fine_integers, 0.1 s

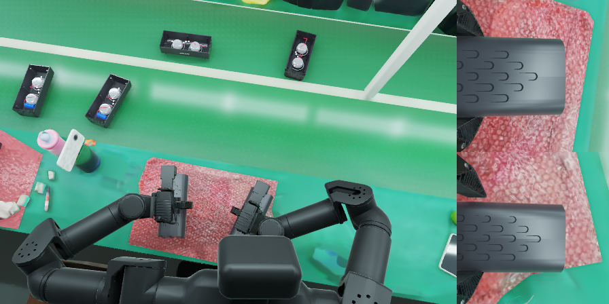R 273 -24 28, 16 -6 -98, -35 -94 0, 92. L 284 258 89, 21 2 -98, 8 -100 0, 93. Camera 61 56 1315, 34 2 -94, 10 -99 1
27293,-2400,2759,30522,-5441,2691,9168,28418,25790,8853,-31099,-1222,-3249,9257

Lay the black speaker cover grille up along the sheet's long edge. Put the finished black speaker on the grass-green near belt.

27575,-2062,2865,30683,-4701,2673,7983,29645,25654,9445,-31198,-335,-3251,7960
